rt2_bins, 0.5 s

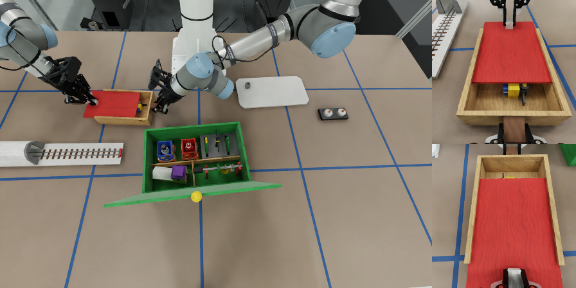R 304 -430 62, 2 34 -94, 100 -7 0, 18. L 321 -185 37, -5 -64 -76, -100 7 0, 27. Camera 804 7 707, -41 7 -91, 6 100 5

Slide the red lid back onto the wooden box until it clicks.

0 129 140 128 128 128 128 254 128 128 128 128 128 128 255
